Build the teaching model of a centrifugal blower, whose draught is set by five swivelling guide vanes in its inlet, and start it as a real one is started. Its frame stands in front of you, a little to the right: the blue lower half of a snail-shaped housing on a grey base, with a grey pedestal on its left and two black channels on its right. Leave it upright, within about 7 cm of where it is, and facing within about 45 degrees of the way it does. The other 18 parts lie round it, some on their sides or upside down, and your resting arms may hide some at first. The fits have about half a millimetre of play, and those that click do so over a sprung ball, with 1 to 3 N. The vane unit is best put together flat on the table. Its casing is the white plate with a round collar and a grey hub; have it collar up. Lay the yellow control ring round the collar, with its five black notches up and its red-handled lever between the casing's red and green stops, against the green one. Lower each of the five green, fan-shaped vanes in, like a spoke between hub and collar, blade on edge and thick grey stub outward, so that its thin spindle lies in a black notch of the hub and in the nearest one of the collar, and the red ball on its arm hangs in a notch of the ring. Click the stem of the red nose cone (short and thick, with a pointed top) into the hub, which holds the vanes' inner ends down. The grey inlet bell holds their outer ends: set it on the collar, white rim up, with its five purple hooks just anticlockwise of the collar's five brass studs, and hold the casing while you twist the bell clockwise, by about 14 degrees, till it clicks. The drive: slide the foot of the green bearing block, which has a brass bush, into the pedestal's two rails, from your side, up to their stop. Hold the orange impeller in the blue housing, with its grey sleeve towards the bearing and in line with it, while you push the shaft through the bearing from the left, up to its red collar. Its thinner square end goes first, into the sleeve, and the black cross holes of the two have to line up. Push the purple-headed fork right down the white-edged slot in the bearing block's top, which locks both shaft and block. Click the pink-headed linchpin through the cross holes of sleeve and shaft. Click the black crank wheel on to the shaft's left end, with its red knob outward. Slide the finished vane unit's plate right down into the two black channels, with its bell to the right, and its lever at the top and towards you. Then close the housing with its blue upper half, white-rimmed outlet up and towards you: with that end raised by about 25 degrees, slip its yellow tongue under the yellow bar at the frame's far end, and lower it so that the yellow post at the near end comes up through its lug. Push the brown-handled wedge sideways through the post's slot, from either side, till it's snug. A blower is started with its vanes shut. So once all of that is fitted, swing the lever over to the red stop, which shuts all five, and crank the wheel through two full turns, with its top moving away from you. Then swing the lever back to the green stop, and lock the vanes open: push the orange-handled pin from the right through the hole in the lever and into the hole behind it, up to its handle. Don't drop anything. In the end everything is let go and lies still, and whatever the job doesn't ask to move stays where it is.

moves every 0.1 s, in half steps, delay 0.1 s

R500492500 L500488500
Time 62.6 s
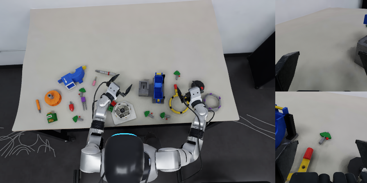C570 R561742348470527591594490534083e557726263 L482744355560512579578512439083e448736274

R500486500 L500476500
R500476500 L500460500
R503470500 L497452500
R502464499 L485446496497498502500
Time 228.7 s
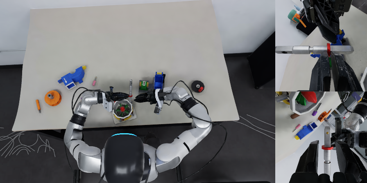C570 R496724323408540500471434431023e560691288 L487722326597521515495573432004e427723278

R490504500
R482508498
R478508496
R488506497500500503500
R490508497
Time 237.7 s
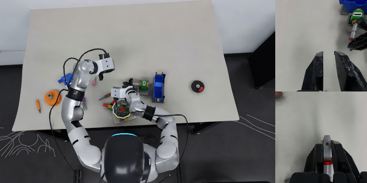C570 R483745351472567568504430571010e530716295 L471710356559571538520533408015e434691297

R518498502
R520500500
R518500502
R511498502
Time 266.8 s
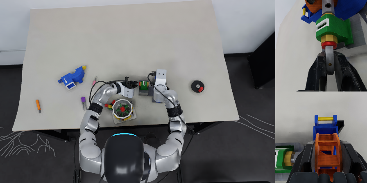C570 R527739353505572569600500493030e544719289 L498746351580545540496570429010e444721291

hold
hold
hold
R500500500500500500514
R500500500500500500510
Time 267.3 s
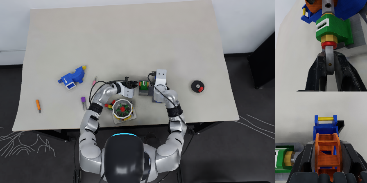C570 R527739353504572569600500494036e544719289 L498746351580545540496570429010e444721291

R503500500500502500506
R503500500
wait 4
L500500500500500500514
L500500500500500500509
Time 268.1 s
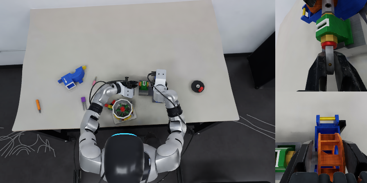C570 R526739353504572569600500494040e544720289 L498746351579545540496571429011e444721291

L502500499500500500506
hold
hold
hold
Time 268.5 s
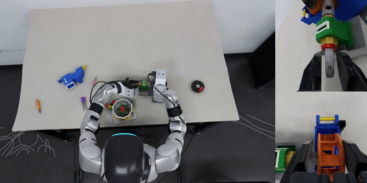C570 R526739353504572569600500494040e544720289 L499746351580545540496571429019e444721291

R500492493 L486496495
R498484484 L476490490
R496474474 L464480484
R494470467 L459468480499498496500
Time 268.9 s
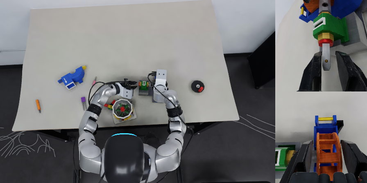C570 R527737351505572570600500492040e543720289 L495745349579546540495570429019e440722288

R493466463502494499500 L436468477496486491500
R492462461504492499500 L418468475494476485500
R487458465514484499500 L400470474489458478500
R484454472523478498500e543490481 L386470476487446472500
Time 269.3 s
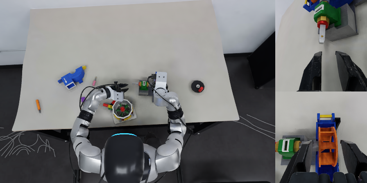C570 R525730345503569572600500496040e545720287 L481743344576545548509566425019e431725278

R479450481535468494500e546494472 L379472476487434468500
R472450486543462494500 L380474478487432468500
R463456490548458495500 L386478479487430468500
R478454494553460491500 L388484478485430469500
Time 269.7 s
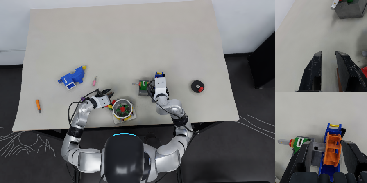C570 R521722342487551585599497517040e552721281 L461742338559539571549552430019e424728262

R484454495555462490500e541508438 L394492476485428469500
R485452496556462492500 L398498475483428470500e521522438
R475456493556458492500 L408506472482428468500e532526449
R467460492557456493500 L409512470481428470500
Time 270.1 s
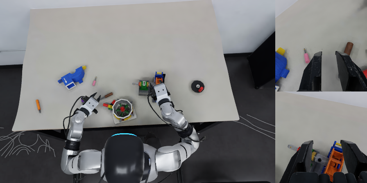C570 R517716341464521591590484540040e558723270 L443742333528539588586530459019e427731250

R469462491557458493500 L418522465477428472500
R471466491556458492500 L424526463477430472500
R475472489556458492500 L437536461474430472500
R476480488555458490500 L446540460474430472500
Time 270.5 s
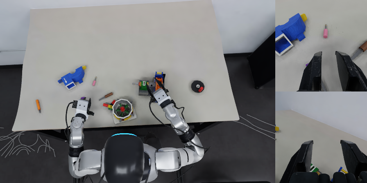C570 R513710340444497583579468552040e559723264 L432745328501546589599512493019e434736248

R478488486550462491500 L464544467478444476500
R481496487543466491500 L472544476483456483500
R485500486534472493500 L485542489486472491500
R489504488530476493500 L490538497491482494500
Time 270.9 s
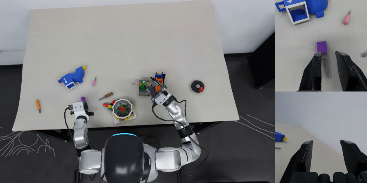C570 R509708339428478565566451556040e557725266 L428751325483555582598499521019e443739250

R490506490521482495500 L491532501493492500500
R493508493516486495500 L498526504
R498508494508492497500 L501518502
R500506497 L503510500
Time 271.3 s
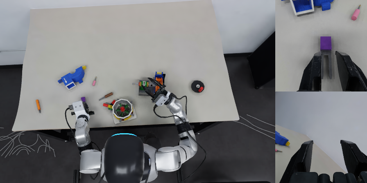C570 R507708338422473556560443556040e555726269 L427755326480556580597498525019e445740251

R500504497 L503508498
R500504497 L503506498
L503506498
L503506498
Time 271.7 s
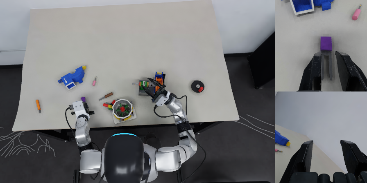C570 R507708338421473555559442556040e554726269 L427755326480556580597499525019e445740251

L502506496
L500504497
hold
hold
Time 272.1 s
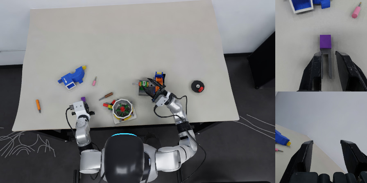C570 R507708338421473555559442556040e554726269 L427755326480557580597499525019e445740251

hold
L497508510500500500511
L492514520500500500511
L492518526500500500507
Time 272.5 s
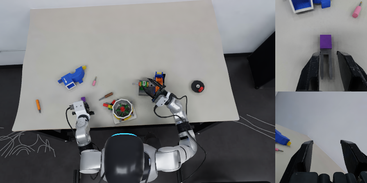C570 R507708338421473555559442557040e555726269 L427757327480557579597500525028e445740252

L490516524
L494514519
L497508512
L498506511
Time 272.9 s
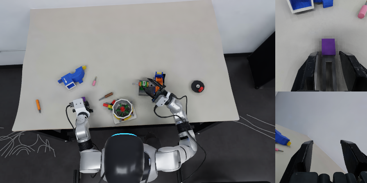C570 R507708338421473555559443557040e555726269 L425760330480558579597500525029e444740254

L498504514
L496506518
L495506516
L497506512
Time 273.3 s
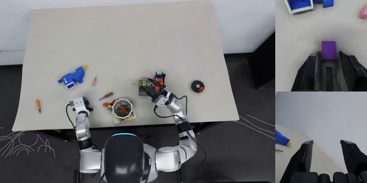C570 R507708338421473555559443557040e555726269 L425761332480558579597500525029e444740255

L499502508
L501498504
hold
hold
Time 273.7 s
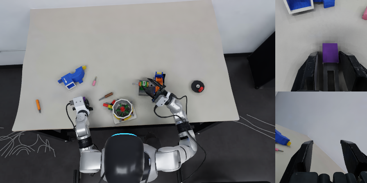C570 R507708338421473555559443557040e555726269 L424762333480557579597500525029e444740256

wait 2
L501498502500500500479
L501498502500500500479
L501498502500498500489
L498498501500498500490
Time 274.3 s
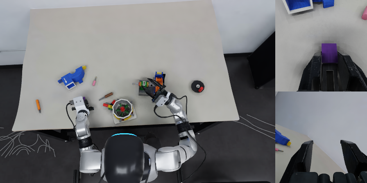C570 R507708338421473555559443557040e555726269 L425761333480558579597500525020e444740256

L500498500500500500490
L500500500500500500490
hold
hold
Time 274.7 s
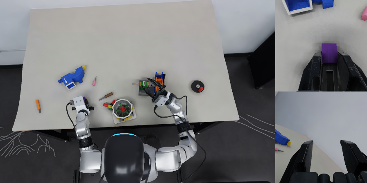C570 R507708338421473555559443557040e555726270 L425761334480558579597500525020e444740257

hold
R494498499505496486486 L500488500
R490494497513490473486 L500474500
R485492496520484456492 L508456501505506496490
R481492494523482446500 L517448500508512494490
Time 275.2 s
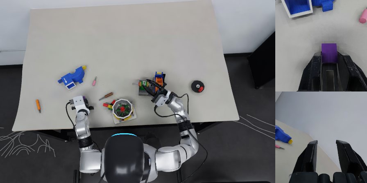C570 R506707337415481549548432555026e557723272 L425757334480557580597500525020e443739257

R479494495526480437500 L546442502519530486490
R478494494528478433500 L570436504529546482490
R479494495531476431500 L587434504537558476490
R480496497528478430500 L596430507540564473490
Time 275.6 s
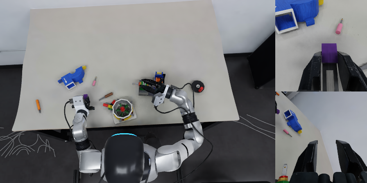C570 R502704335407509535509411545026e559713280 L434748334504546589599489501020e440739255

R483496497528478430500 L598428506543564471490
R483496497528478430500 L597432504542564472490
R486498498528478430500 L597434501542566472490
R487498499528480430500 L596434500542566472490
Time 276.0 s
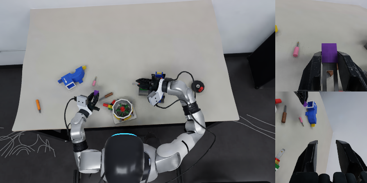C570 R497702334415546524458412522026e557701289 L453734336550515585586478454020e438738255

R488496501528480430500 L595434498542566472490
R490496503528480430500 L594436496542564472490
R488496501528480430500 L594438496539564472490
R491494504530480432500 L593440495539566472490
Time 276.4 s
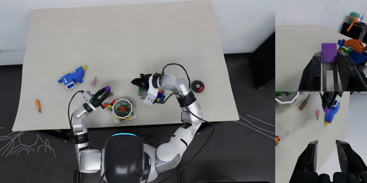C570 R494700333434571524427431500026e551691295 L468724336576489564562482423020e439737263

R490504507523486446500 L583448495536560474490
R489512513515490459500e468454511 L573456494530554476490
R491518514510498476500e482468503 L560464494525544480490
R489518515505500486500 L549468496520538483490
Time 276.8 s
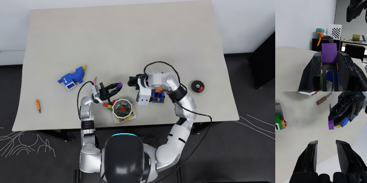C570 R491701333453584527412455485026e545684299 L482714336589467531530494405020e444734276

R492520513 L538478497515528487490
R489510513 L529482499512522489490
R494502512e500488497 L516490498505512494490
R497498510e500488497 L506492498501506494490
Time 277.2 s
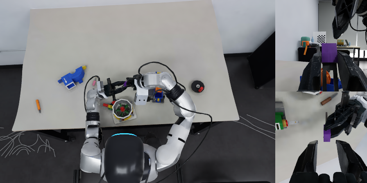C570 R490705334455585527411458485026e544682299 L487712336591461516517500401020e447731282

R501496509 L502492499
R496492505 L502492499
R497492507 L502492499
R497492507 L502492499
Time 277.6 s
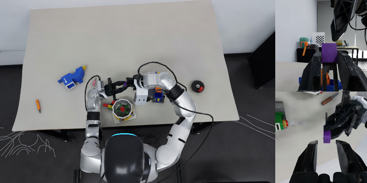C570 R490705334455585527410458485026e544682299 L487712336590460515516499401020e447730283

R498492504 L502494499
R497492502 L502496499
R498494501
R500496503
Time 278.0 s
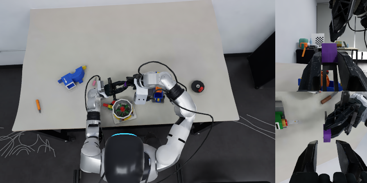C570 R490704334455585528411457486026e544681299 L487711335590459515516499401020e447730283

hold
hold
hold
hold
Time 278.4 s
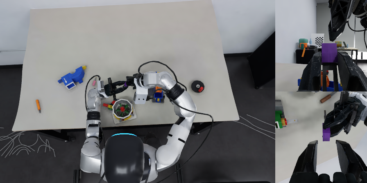C570 R490704335455585528411457486026e543682299 L487711335590459515516499401020e448730283

R494510502
R489518505
R487522507501500502500
R495518506
R496516505
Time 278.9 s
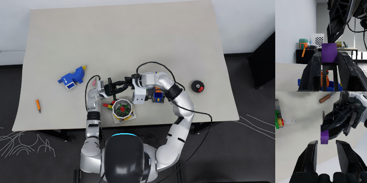C570 R488706336454584529411457485026e543683300 L487711335590459515516499401020e448730283

R494516505
R494518505
R494518505
R495520506
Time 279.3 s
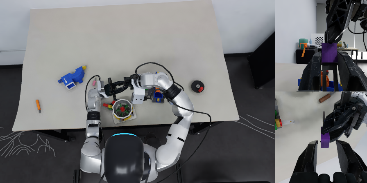C570 R487708336454584529411457484026e542684300 L487711335590459515516499401020e448730283

R498516504
R501510502
R503506500
R503506500
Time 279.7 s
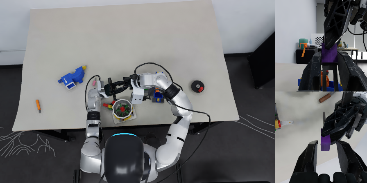C570 R486710337454584529411457485026e542685300 L487711335590459515516499401020e448730283

R503506500
R502506499
R503504500
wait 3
R500500500501500502473
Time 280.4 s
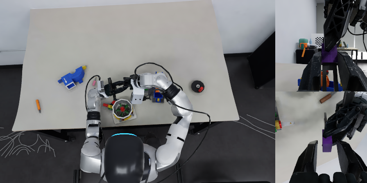C570 R487710337454584529411457485026e542685300 L487711335590459515516499401020e448730283

R500500500501500502473
R498500501501500502487
R498500501500500500489
R498500501500500500489
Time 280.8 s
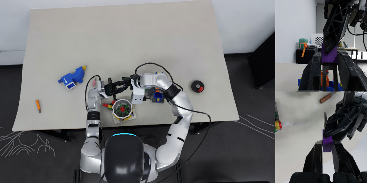C570 R487710337454584529411456485012e542685300 L487711335590459515516499401020e448730283

R499500498500500500489
L500498500500500500514
L500498500500500500513
L500498500500500500509
hold
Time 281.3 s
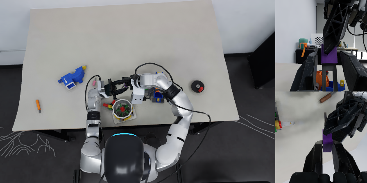C570 R487710337454584529411456486012e542685300 L487711335590459514515499401031e447730283

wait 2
L479510498
L456520494
L445530495500498503500
L444534494
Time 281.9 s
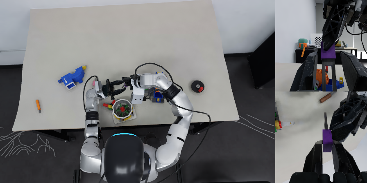C570 R487710337454584529411456486012e542685300 L482713335590459514515500401031e445730283

L468540501497494512500
L487544507492492520500e469496491
R519508513501506487490 L514554512490490534500e470496489
R539516526500512476490 L531558515487488539500
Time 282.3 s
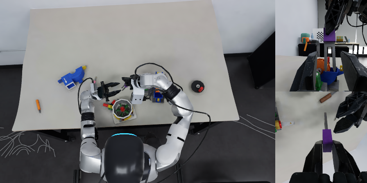C570 R488711338457585530410459487012e541684300 L479721336594473520520499402031e441730282

R553524536501516467490 L545560517486488542500
R558526539503518463490 L543562518486486545500
R561526540503518460490 L541562520487486547500
R557524538503518463490 L536560519487486544500
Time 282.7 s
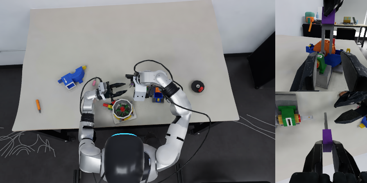C570 R496714343476591533403476495012e539683301 L486729338596495527527497404031e440730281

R543516528503512473490e486478501 L522544514491490531500
R539514523504510478490e489478498 L507524507495494516500
R534516520502510479490 L498510504499498506500
R533520518499510481490 L495504504
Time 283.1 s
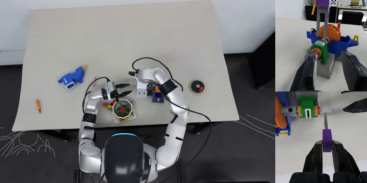C570 R502717347491593535401490502012e536680301 L490734339595508530530497405031e440730281

R525512517501506484490 L494504502
R522510514503504488490 L494504502
R517510510503504490490 L494504502
R513512508503504493490 L494504502
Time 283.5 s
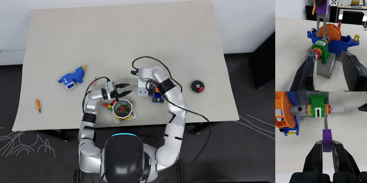C570 R505720349498593536400496505012e534681302 L490734340595509530530497405031e440729281

R513516508501504492490 L496502501
R513516508501504492490
R513514508501502492490
R512510506503502493490
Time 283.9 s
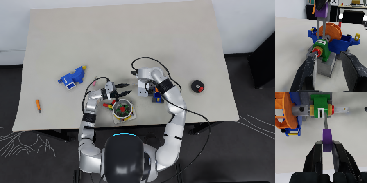C570 R506722350501593536400499506012e534681302 L489734340595509530531497405031e440729281

R508506504e499490498
R507502503e500490497
R507502503
R504500502
